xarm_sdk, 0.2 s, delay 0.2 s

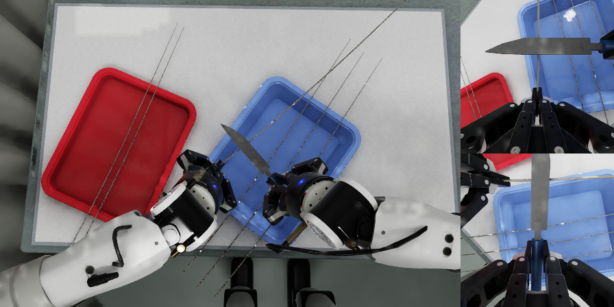R 339 36 175, 25 30 -92, 71 -70 -4, 16. L 368 144 154, 45 -19 -87, -71 -66 -23, 3. Camera 290 113 837, 15 1 -99, 2 -100 -1
right.set_servo_cartesian([338.8, 36.1, 175.3, -177.8, -22.9, 44.7])
right.set_gripper_position(150)
left.set_servo_cartesian([368.3, 143.7, 153.6, -165.3, -25.6, -53.6])
left.set_gripper_position(33)

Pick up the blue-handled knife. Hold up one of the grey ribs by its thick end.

right.set_servo_cartesian([328.3, 53.7, 161.2, -177.6, -23.0, 44.7])
right.set_gripper_position(0)
left.set_servo_cartesian([368.3, 143.5, 153.7, -165.3, -25.7, -53.7])
left.set_gripper_position(0)
